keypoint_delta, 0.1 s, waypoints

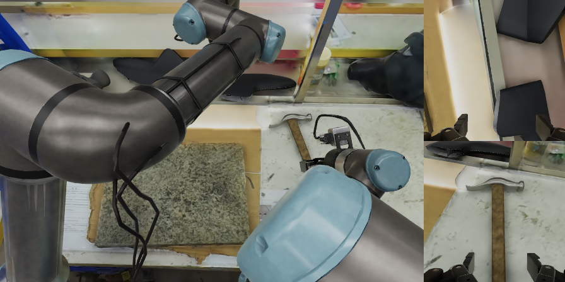R 297 783 410, -8 86 51, 98 -2 19, 71. L 32 690 672, 2 100 7, 19 -7 98, 87. Camera 859, 0 85 52, 100 0 0

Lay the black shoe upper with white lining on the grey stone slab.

R501500500502500501493501500 L547575521518506486474494490
